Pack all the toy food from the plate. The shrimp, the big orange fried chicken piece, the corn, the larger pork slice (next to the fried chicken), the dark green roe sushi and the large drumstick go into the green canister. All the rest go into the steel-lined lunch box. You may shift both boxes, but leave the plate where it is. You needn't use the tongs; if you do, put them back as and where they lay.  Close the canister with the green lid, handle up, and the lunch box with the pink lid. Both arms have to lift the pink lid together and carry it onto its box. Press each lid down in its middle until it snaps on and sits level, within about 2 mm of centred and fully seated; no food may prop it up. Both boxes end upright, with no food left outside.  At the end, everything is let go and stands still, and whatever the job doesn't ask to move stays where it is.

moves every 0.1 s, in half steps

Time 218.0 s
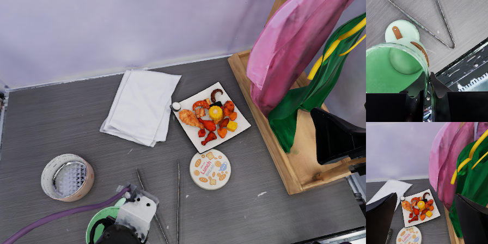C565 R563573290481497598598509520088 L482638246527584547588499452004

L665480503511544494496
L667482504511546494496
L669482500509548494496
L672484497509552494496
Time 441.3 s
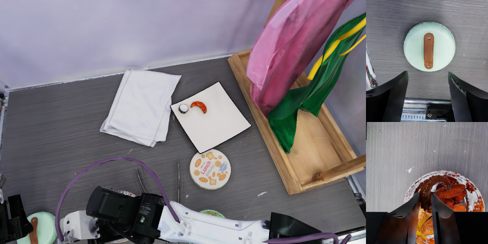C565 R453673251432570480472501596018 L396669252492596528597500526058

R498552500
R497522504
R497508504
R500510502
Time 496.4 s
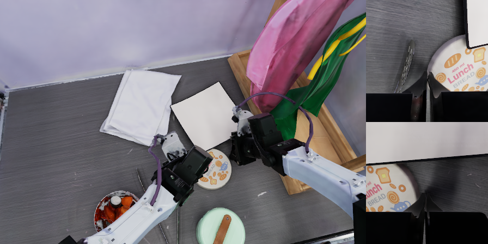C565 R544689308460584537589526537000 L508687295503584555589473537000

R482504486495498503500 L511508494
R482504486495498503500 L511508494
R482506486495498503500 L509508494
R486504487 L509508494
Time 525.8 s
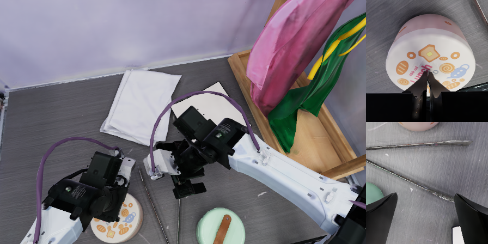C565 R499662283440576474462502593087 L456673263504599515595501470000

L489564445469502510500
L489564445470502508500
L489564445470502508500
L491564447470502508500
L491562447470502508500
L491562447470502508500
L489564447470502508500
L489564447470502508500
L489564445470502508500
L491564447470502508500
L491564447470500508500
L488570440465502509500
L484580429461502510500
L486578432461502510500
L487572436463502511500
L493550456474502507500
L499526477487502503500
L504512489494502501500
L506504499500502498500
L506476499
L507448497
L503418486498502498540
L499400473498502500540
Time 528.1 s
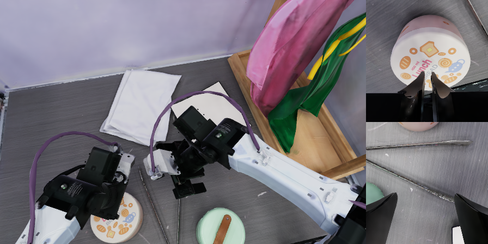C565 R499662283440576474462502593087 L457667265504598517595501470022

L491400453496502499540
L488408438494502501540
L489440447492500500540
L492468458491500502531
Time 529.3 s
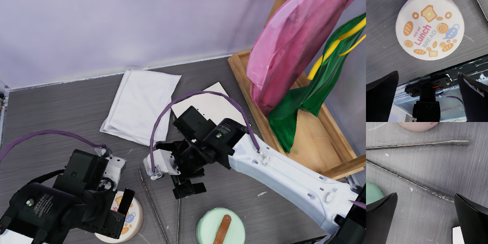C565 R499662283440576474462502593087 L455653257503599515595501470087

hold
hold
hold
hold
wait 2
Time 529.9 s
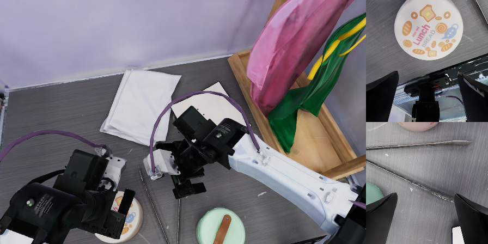C565 R499662283440576474462502593087 L455653257504599515595501470087

hold
hold
hold
hold
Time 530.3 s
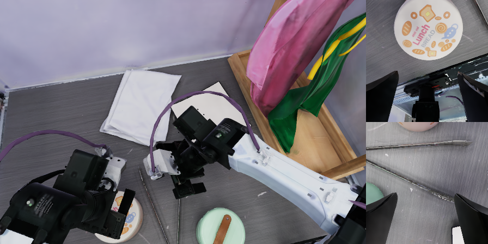C565 R499662283440576474462502593087 L455653257504599515595500470087

hold
hold
hold
hold
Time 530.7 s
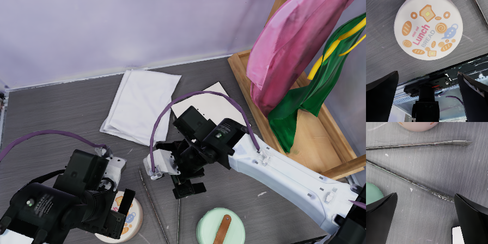C565 R499662283440576474462502593087 L455653257504599515595500470087

done
